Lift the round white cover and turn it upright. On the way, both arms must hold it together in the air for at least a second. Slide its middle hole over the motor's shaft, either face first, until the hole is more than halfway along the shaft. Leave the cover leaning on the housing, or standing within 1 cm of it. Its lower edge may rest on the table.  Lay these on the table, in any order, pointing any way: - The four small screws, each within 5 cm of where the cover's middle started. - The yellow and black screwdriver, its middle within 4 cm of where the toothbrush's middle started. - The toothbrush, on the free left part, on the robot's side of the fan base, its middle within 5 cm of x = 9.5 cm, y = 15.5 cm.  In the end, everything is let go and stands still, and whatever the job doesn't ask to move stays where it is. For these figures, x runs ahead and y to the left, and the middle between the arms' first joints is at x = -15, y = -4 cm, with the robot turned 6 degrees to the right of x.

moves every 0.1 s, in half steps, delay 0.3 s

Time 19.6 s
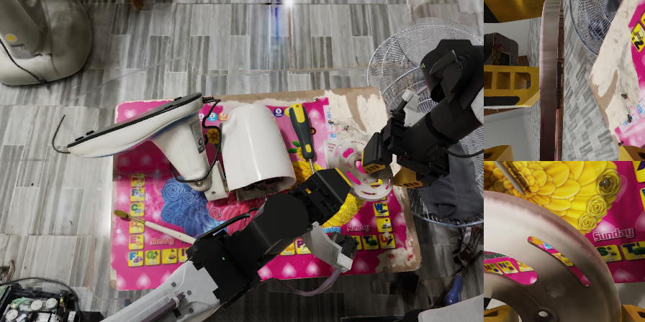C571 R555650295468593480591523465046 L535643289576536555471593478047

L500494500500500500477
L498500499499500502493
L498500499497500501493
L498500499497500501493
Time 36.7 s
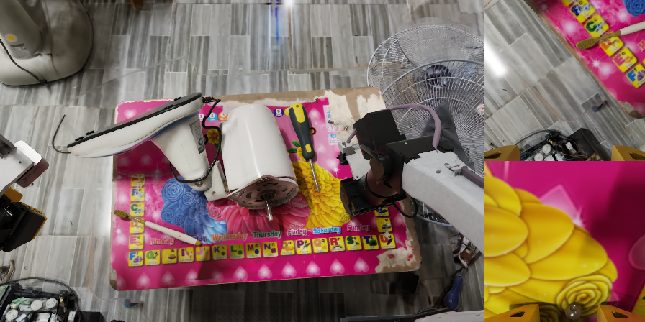C571 R555683291501600499596499527026 L420630278521594527580499440040

hold
R501502503500500500490
R501504503500500500490
R501504503500500500479
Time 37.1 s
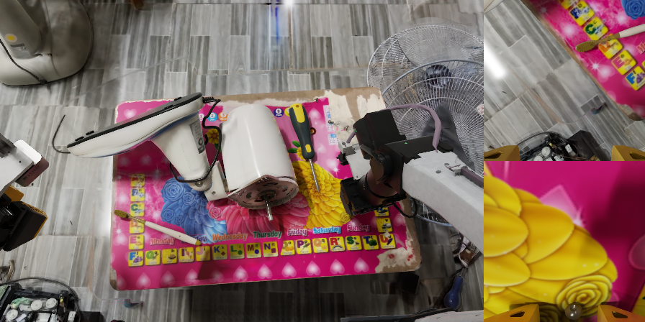C571 R555683291501600499596499527026 L420629278522594527580499440040

R501500503502500501484
R501500503502500501495
R501500503502500501495
R501500503502500501495
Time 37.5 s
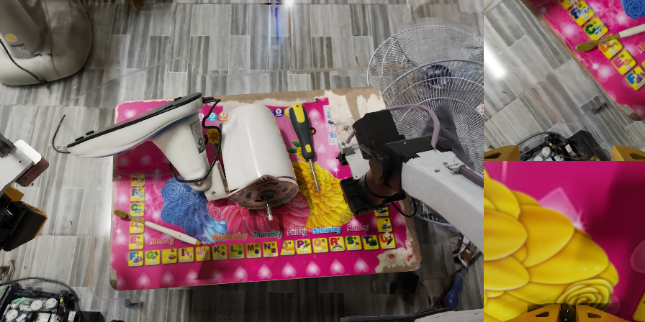C571 R555683291501600499596499527006 L420629278522594527580499440040

R500472504
R499446506
R479418492503480502495
R457396490511458504495
R434398470515434507495
R419414449515416507495
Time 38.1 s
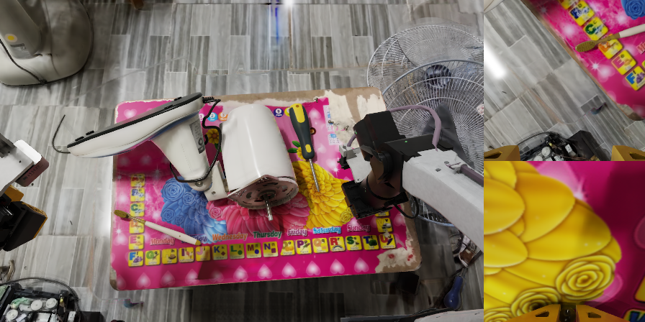C571 R556680287502600493596500528006 L420629278522594527580499440040

R404430435512410507495
R396442425509408505495
R375462432504418505495
R359474443504428505495
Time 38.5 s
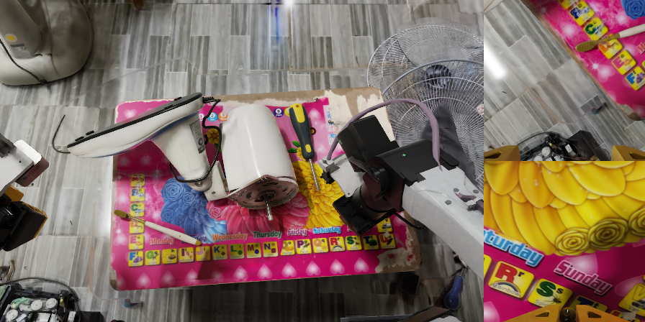C571 R546669279502600496582500558006 L420629278522594527580499440040

R344488469506446506495
R341504481502460504495
R338518493502472504495
R339522496502478504495
